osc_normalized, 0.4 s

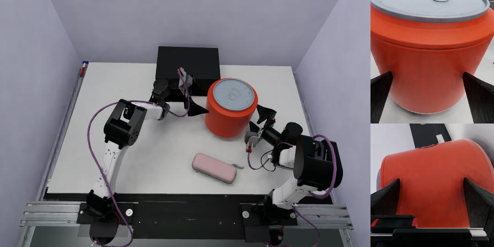R 377 -276 116, 75 65 -14, -25 8 -97, 93. L 427 -72 141, -7 -99 11, -99 8 9, 93. Camera -162 32 942, 51 -2 -86, 1 -100 3

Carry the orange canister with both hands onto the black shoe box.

[-0.001, 0.000, -0.007, 0.003, 0.016, -0.003, -1.00, -0.001, -0.001, -0.007, 0.008, 0.013, 0.001, -1.00]
